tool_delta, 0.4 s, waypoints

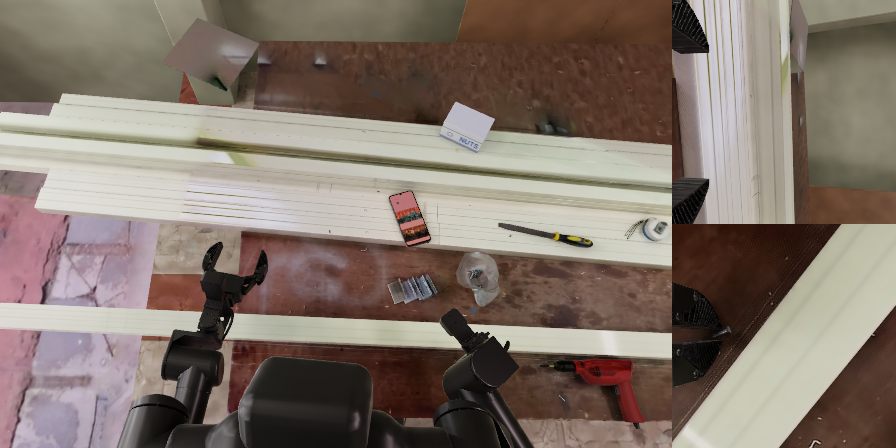R 335 1285 112, 0 100 0, 81 0 59, 9. L -239 1168 408, 20 26 94, 98 -1 -20, 105. Camera 1298, 0 93 37, 100 0 0

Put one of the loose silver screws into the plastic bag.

R500500500500500500491
